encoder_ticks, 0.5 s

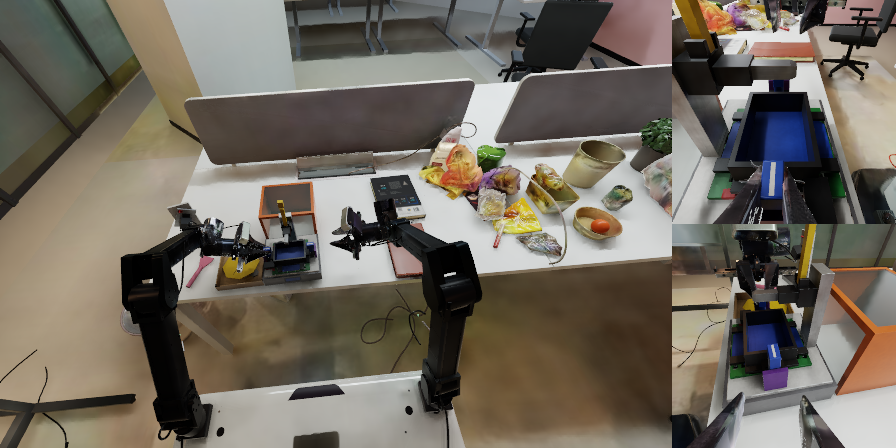R joints 9 111 76 -13 -62 -45, 426 -87 146, 18 92 -34, 98 -19 0, 36. L joints 0 127 94 -50 72 84, 433 138 104, 2 -95 -30, -100 -3 0, 14. Camera -89 -68 831, 64 -3 -77, -9 -100 -3
2148,3309,2913,1900,1337,1533,36,2045,3490,3118,1481,2865,3006,14

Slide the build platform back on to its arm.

2148,3309,2913,1900,1337,1533,36,2044,3490,3119,1482,2858,3007,36
